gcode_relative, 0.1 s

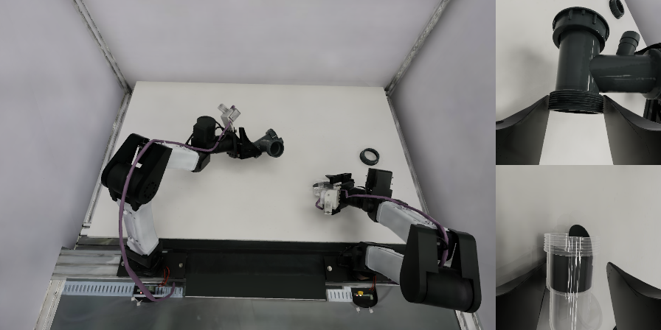R 258 -244 37, 49 67 -56, 75 0 66, 64. L 374 9 87, 39 -88 -28, -57 -47 67, 58. Camera -120 20 846, 49 1 -87, 2 -100 0

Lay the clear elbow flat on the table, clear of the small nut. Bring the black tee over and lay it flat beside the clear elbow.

T1 G91 G1 X-17.5 Y-2.6 Z2.5 A0.6 B4.2 C-1.2 S63.8
T2 G91 G1 X0.0 Y0.0 Z0.0 A0.0 B-0.1 C-0.2 S17.0
